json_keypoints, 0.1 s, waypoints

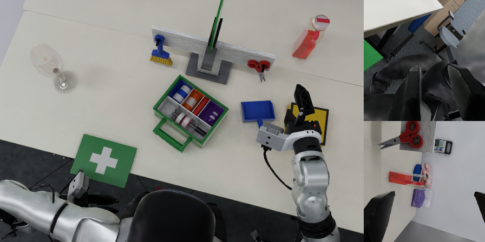R 355 -177 230, 90 26 -35, 33 10 94, 80. L 50 167 46, 21 -95 -21, -68 -30 66, 26. Camera 74 -2 940, 25 6 -97, 24 -97 0
{"right": {"points": [247.0, -208.0, 272.0, 338.6, -182.0, 183.5, 371.8, -172.0, 277.2]}, "left": {"points": [24.4, 281.5, 71.0, 34.1, 160.1, 60.9, 65.8, 174.0, 30.2]}}

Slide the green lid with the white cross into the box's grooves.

{"right": {"points": [247.4, -207.9, 272.5, 338.8, -181.7, 183.7, 372.4, -172.3, 278.0]}, "left": {"points": [2.8, 288.8, 57.8, 45.2, 174.3, 54.7, 67.1, 192.3, 19.4]}}
